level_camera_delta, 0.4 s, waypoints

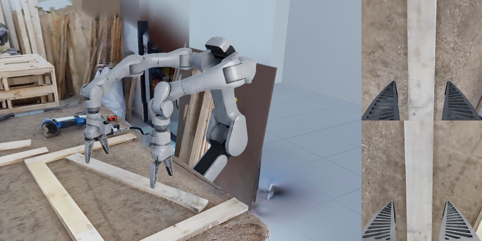R -417 743 1503, -1 100 -1, -56 -1 -83, 119. L -83 745 1280, 0 100 0, 56 0 83, 119. Base. Camera 813, 0 34 94, 100 0 0

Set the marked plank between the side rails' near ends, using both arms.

R500529503501500500487 L499525502500500500488 B500500500
